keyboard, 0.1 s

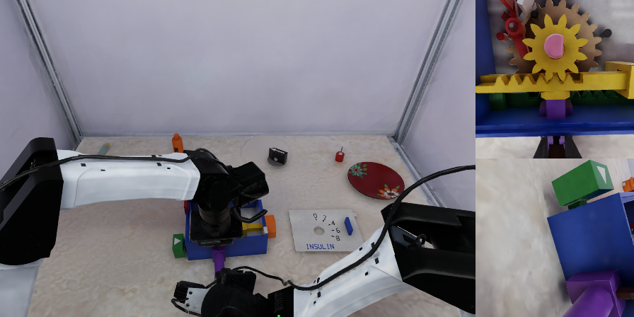R -40 619 344, -41 48 77, 21 -77 60, 0. L -46 582 413, -2 97 24, 100 0 9, 11. Camera 665, 0 64 77, 100 0 0

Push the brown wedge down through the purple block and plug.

R> w1 L> x7
